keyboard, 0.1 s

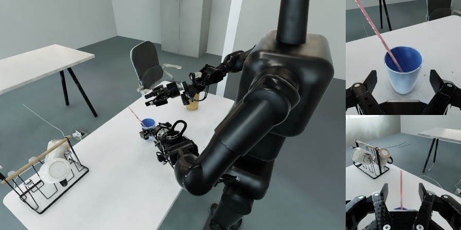R -125 497 756, -93 33 -16, -16 1 99, 61. L -108 624 706, -44 41 80, 88 -1 48, 87. Camera 736, 0 61 79, 100 0 0

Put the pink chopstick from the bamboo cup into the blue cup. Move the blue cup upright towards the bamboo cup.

R> d10 r11 w8 L> d3 r10 s13
